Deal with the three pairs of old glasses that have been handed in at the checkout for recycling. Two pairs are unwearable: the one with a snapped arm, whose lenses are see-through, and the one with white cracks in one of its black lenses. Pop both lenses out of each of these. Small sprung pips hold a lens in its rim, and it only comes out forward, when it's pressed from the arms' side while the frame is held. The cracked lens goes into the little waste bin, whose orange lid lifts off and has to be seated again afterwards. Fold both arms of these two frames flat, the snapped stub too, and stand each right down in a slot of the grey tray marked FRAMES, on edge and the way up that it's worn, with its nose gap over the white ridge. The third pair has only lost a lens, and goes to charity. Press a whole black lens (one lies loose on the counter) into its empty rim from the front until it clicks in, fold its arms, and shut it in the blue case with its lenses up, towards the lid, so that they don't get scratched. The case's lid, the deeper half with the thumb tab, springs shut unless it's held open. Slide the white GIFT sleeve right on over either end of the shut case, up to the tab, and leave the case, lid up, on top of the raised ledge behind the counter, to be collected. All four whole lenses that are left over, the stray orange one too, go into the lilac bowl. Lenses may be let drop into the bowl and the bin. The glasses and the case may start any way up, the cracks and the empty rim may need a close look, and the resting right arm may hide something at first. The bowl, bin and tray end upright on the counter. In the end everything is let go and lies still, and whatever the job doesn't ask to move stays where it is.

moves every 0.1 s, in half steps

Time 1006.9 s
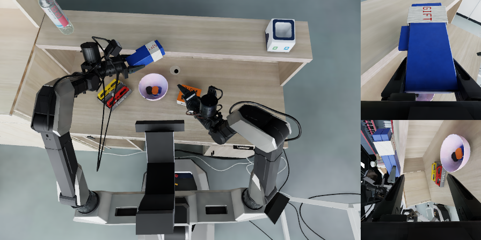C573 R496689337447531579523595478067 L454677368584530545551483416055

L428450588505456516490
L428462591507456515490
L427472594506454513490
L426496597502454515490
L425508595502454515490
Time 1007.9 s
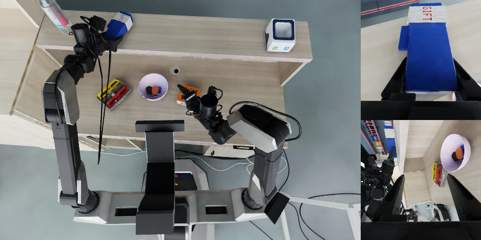C573 R496688337447531579523595478067 L427680401539542582591499458055

L499494506
L500490504
L499490503
L498490504
L498490504
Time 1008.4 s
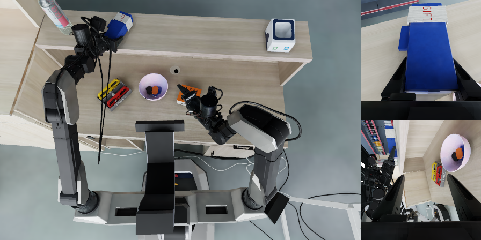C573 R496688337447531579523595478067 L427680401539541583591499458055

L499490503
L499492503
L500494500
hold
hold
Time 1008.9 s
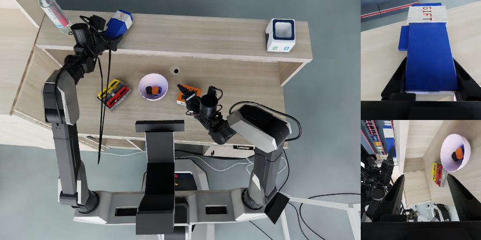C573 R496688337447531579523595478067 L427678402538540583591500458055

L500508500
L500514500
L500514500
L500516500
L500520500
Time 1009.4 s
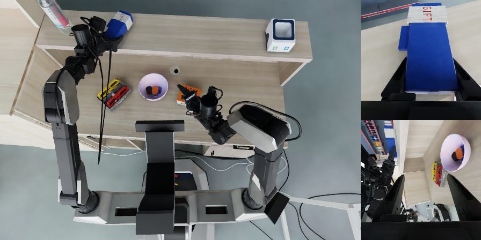C573 R496688337447531579523595478067 L427680402538539584591500458055

L500520500
L500522500
L501520502
L500518500
L500516500
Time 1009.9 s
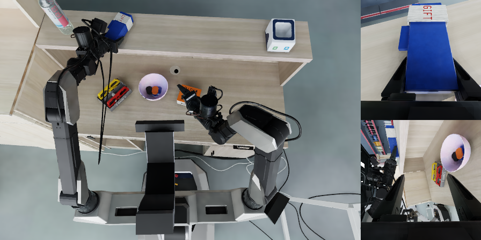C573 R496688337447531579523595478067 L427681402538539584591500458055

L502516499
L501514497
L499514498
L499514498
L502514499
L502514499
L499512498
L499512498
L501512497
L501510497
L500508500
L499506498
L500506500
L500506500
L500504500
L500504500
L500506500
L502504499
L500504500
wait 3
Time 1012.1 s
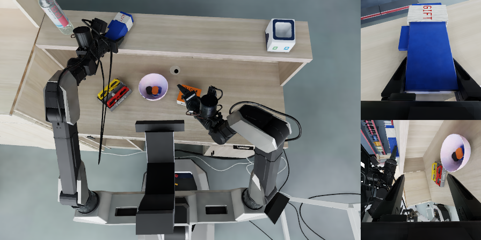C573 R496688337447531579523595478067 L427682402538538584591501458055

L499502498500500500526
L501502497500500500526
L500500500500500500521
L501490502
L500492500
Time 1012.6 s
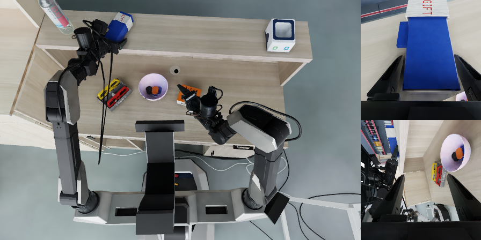C573 R496688337447531579523595478067 L427683402538540583591500458080

L500492500
L500494500
L494490487
L489484476
L483478466
L481476467
L482480471
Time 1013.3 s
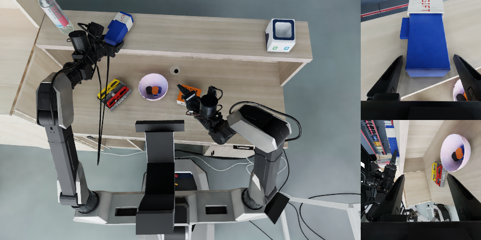C573 R496688337447531579523595478067 L425680395538540583591500458080

L485486476
L488490481
L490490485
L491488487
L490488488
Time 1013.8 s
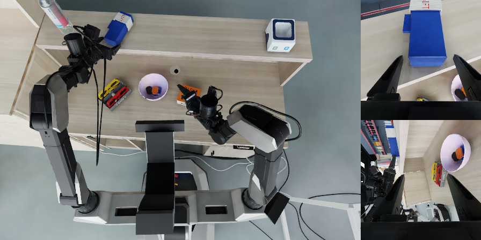C573 R496688337447531579523595478067 L423678391538540583591500458080

L491488487
L491490487
L495492492
L496494498
L498496501
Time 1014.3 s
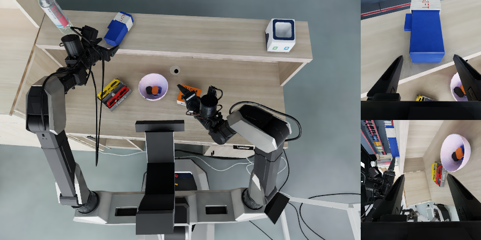C573 R496688337447531579523595478067 L422677389538540583591500458080

L498496501
L498498501
L498498501
L498498501
L498498501
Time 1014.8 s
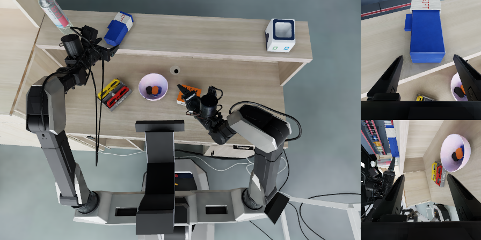C573 R496688337447531579523595478067 L422677389538540583591500458080

hold
hold
hold
hold
hold
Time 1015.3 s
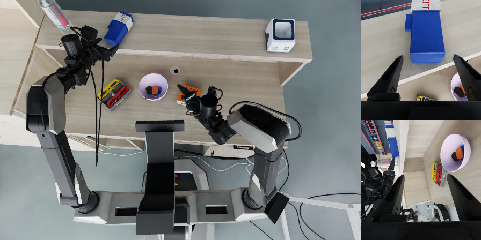C573 R496688337447531579523595478067 L422677389538540584591500458080

done
